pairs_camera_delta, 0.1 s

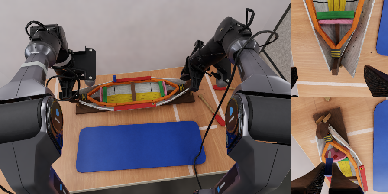R 127 -68 650, -31 35 88, -20 89 -42, 10. L -228 -35 664, -2 46 89, 12 88 -45, 99. Camera 646, 0 -56 -83

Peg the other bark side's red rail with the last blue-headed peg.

R: position x=-75 y=+26 z=-15 rotation rx=-3.4 ry=-14.3 rz=+11.3 grip=-10 | L: position x=+0 y=+0 z=+0 grip=+1
